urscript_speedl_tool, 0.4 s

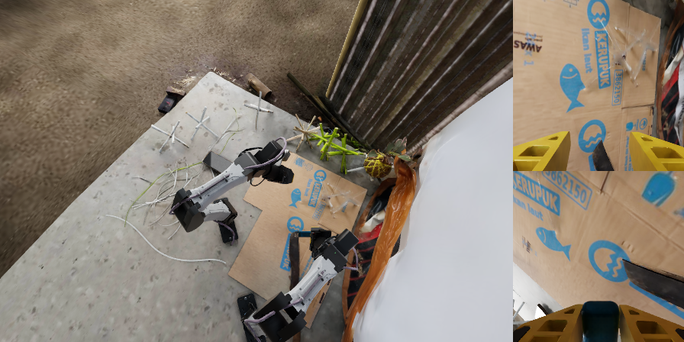R 226 1013 167, -12 84 53, -5 53 -85, 21. L 115 934 378, 62 78 5, 74 -56 -36, 39. Camera 1137, 0 92 40, 100 0 0

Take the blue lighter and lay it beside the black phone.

speedl(in_tool([-0.001, -0.041, -0.002, 0.18, -0.07, -0.40]), a=5) # right
rq_move(255) # right
speedl(in_tool([-0.081, 0.057, 0.000, -0.25, -0.22, 0.32]), a=5) # left
rq_move(150) # left
